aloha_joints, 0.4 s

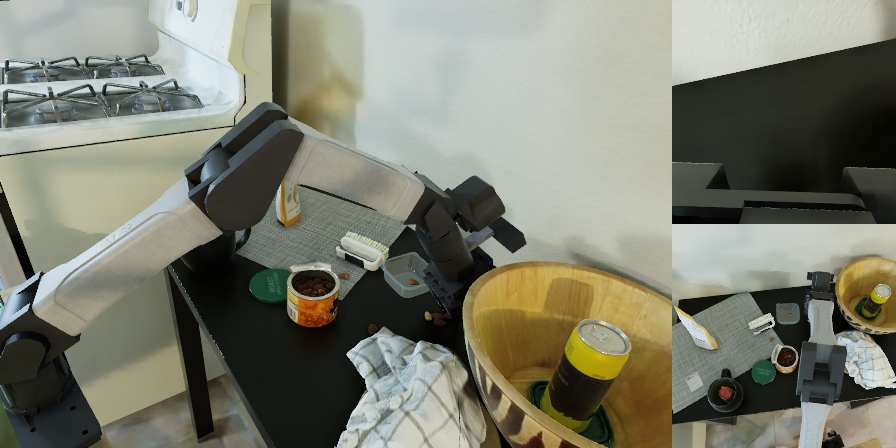R joints -24 147 121 -30 0 0, 536 -239 13, 51 -23 -83, -41 -91 0, 29. Camera 1 -464 503, 62 59 -52, 71 -70 6
[-0.419, 2.569, 2.119, -0.528, 0.002, 0.002, 0.40]

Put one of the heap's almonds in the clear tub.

[-0.418, 2.570, 2.109, -0.519, 0.003, 0.003, 0.00]
